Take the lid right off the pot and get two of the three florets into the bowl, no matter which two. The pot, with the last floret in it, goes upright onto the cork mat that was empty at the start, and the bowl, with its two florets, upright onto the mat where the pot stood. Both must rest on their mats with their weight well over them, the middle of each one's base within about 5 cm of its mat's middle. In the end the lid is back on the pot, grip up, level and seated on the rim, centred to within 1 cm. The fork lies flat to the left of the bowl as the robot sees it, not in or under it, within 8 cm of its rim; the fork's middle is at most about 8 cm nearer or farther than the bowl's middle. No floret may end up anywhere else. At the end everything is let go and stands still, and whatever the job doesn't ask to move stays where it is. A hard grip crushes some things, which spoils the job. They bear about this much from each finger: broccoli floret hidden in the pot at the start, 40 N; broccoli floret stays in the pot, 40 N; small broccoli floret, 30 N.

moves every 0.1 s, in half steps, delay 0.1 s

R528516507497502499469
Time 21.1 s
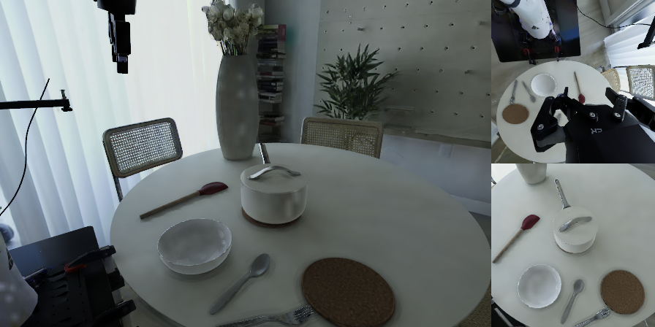C523 R427518416480597513455480587088e357460322

R556532514497504497469
R600556523494508496472
R634576528492512495481
R655586533492514495490
R664588536492514495500
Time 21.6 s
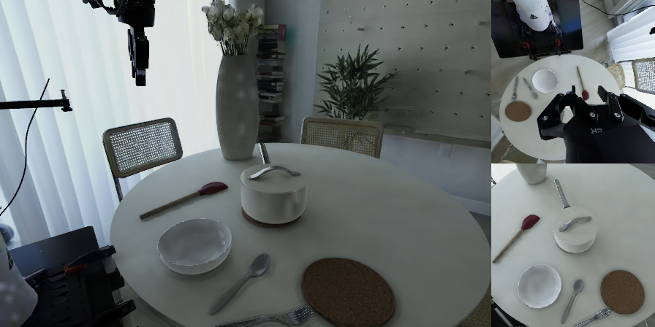C523 R439526419484598512459482589057e363457328

R667586539491512493500
R668582541491512493500
R667582544491512493500
R667582544491512493500
R667584544491514493500
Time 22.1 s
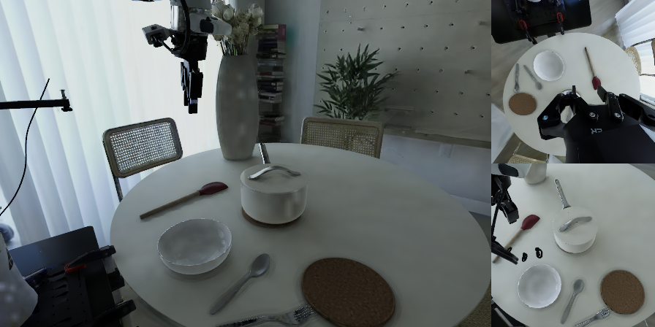C523 R467544424489599508466488593056e383454343

R669584543491516493500
R669586545491516493500
R669588545491516493500
R668590546490516491500
R668594546492516490500
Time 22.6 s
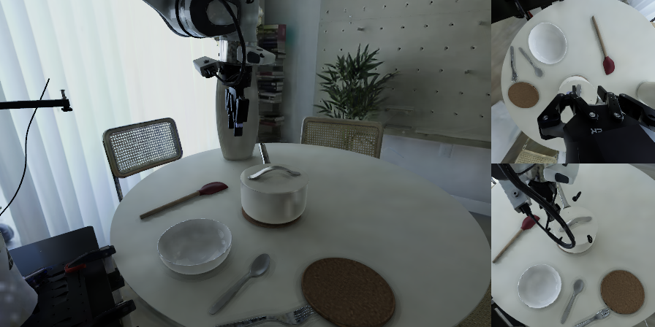C523 R494561431494600504473494596056e406460358

R654590542492516490500
R639584537495514491500
R604572528495512493500
R574564522496508495500
R548562515498506494500
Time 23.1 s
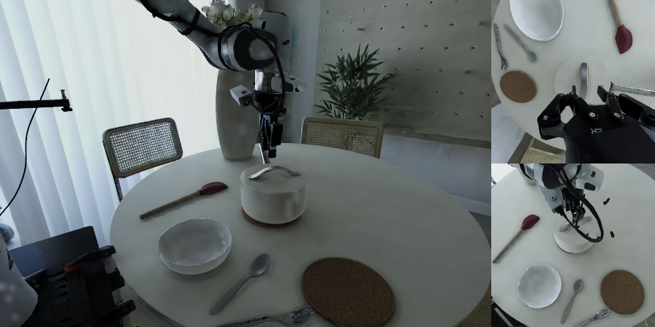C523 R516578436498600501481499598056e424472369

R531566510498504494500
R521560505
R516552503
R513530502
R513512500
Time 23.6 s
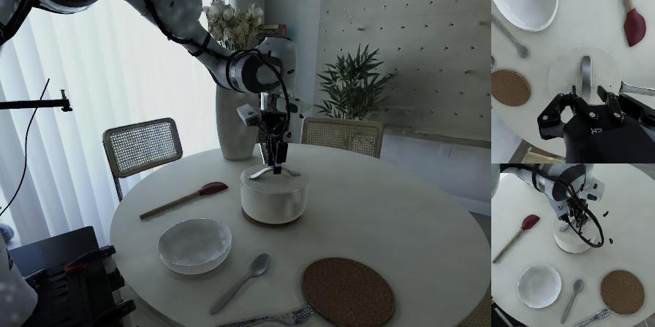C523 R519591438498600500482499598056e430478373

R511498500
R511492500
R508492499
R506494498
R502496499
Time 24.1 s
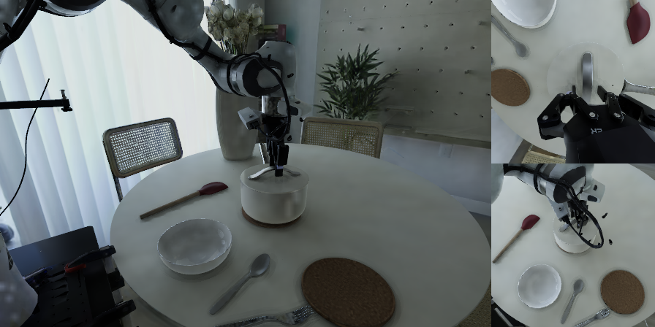C523 R520592438500600500482500598056e430479374

hold
hold
hold
hold
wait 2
R499500498501500502460
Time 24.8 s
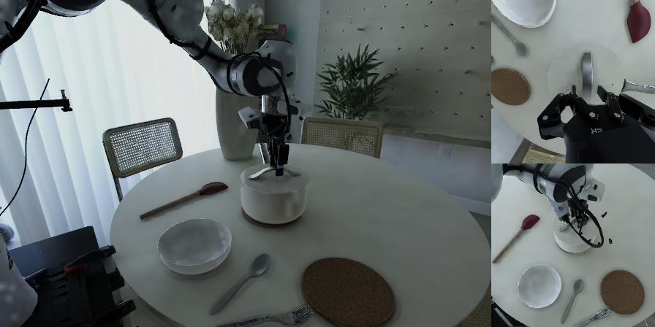C523 R521592438500600500483500598056e430479374

R499500498501500502460
R497500499501500502460
R497500499501500502460
R497500499501500502466
R497500499501500502475
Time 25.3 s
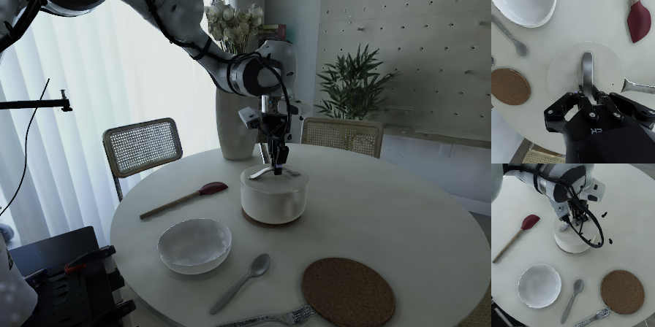C523 R521592438500600500483500599024e430479374

R497500499501500502478
R497500499501500502478
R497500499501500502478
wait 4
R501470502
R506442504
R492412513
R478388523
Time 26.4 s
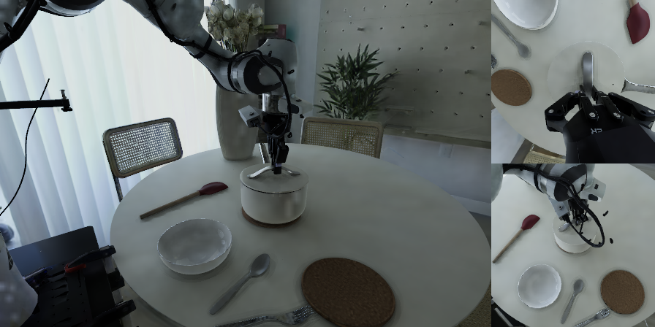C523 R520590437499600499483501599022e429478374

R434398545
R392418565
R352458579
R328492584
R321518580
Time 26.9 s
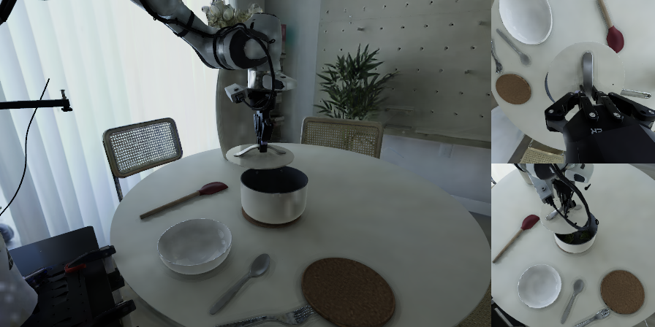C523 R507577447497600500482500598022e422473373

R327532575502502493490
R336542570502502493490
R344546567501502491490
R350550567503502490490
R353552568503502490490
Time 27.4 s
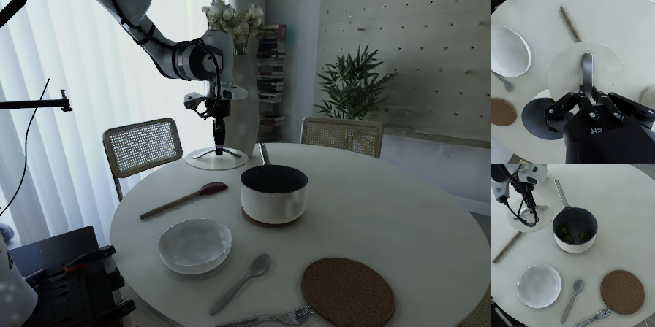C523 R474586462495600498482501598022e412469376

R355556570503500490490
R358560573503500490490
R362570576504500492490
R365580581504502492490
R384580574504502492490
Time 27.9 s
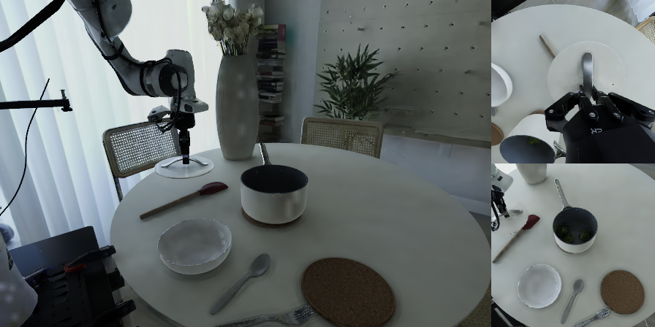C523 R444599474497600498482502598022e406470382

R404578569504502494490
R441572553506500494490
R473566542506500494490
R498554530506500494490
R510546526504502494490
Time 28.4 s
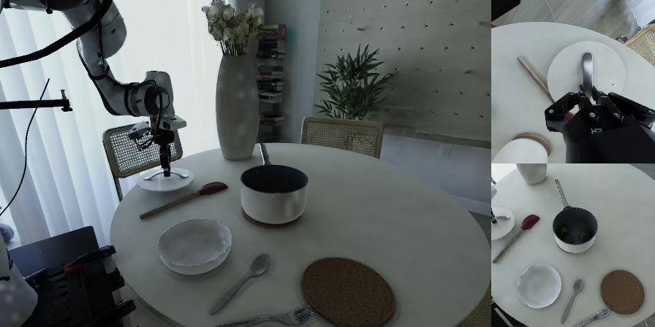C523 R427614481497600498482502598022e404476391

R512540521504500494490
R509536520506500494490
R508524521506500494490
R506512521506500494490
R506504521504500494490
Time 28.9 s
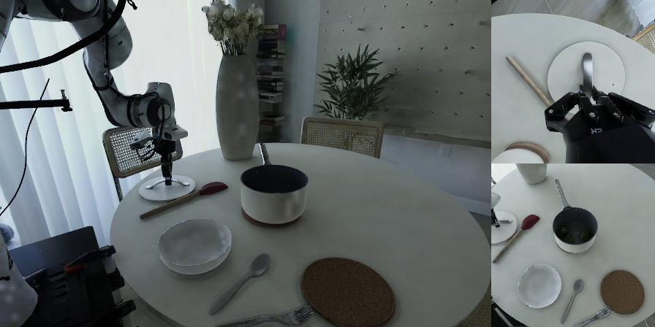C523 R427621480497600498483502598022e406480394

R505502519504500494490
R505502519504500494490
R505502519504500494490
R505502519504500494490
R504502516
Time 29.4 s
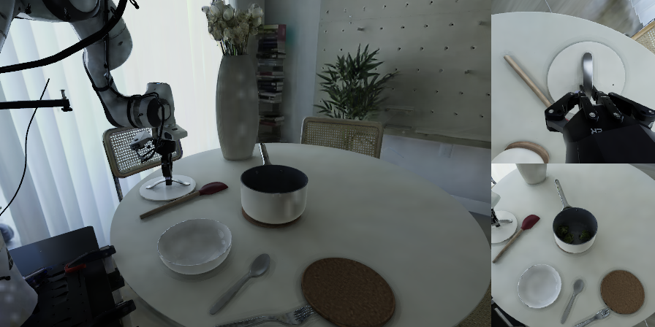C523 R428621481499600499483501598022e406480395

R502502510
R502502506
hold
hold
hold
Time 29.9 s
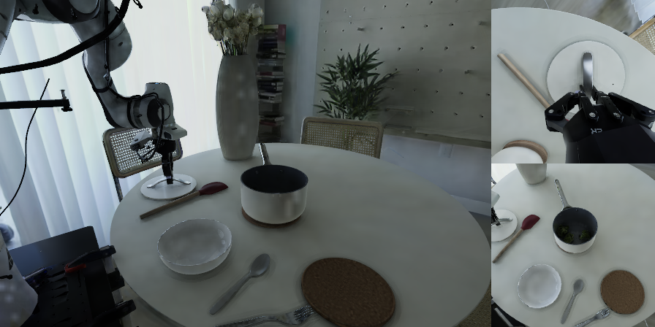C523 R428621483500600500483500599022e406480396

hold
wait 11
R499502496498500501528
R499502496498500501528
R499502496498500501528
R499500498500500500520
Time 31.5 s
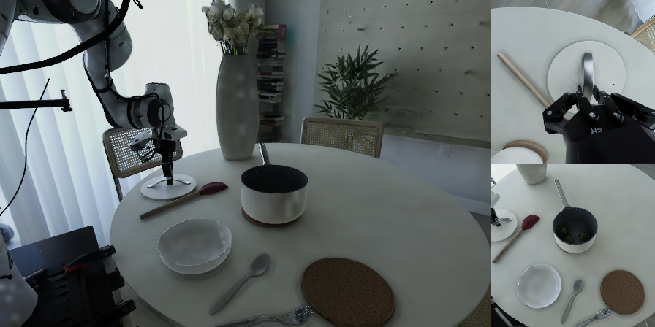C523 R428622483500600500483500599035e406481396

R498496501500500500511
R499494503
R499494503
R499494503
R498494501
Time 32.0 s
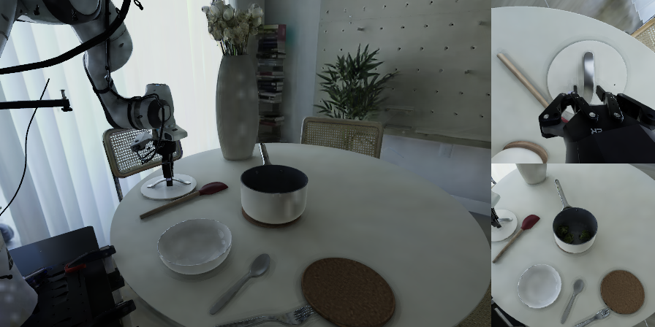C523 R428622483500600500483500599050e406481396

R497496499
R497496499
R497496497
R497496497
R497472497
R497448497
R517434488498496501520
R534428477499494503520
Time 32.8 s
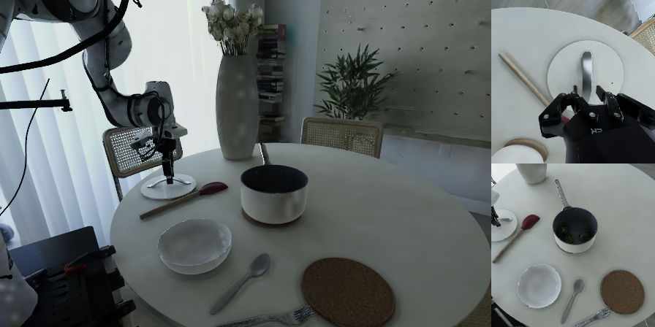C523 R429619484501600500483500599052e406479394

R578428457499488503517
R613432438499484504508
R640436422499480504500
R651438413499478504500
R651442411500478506500
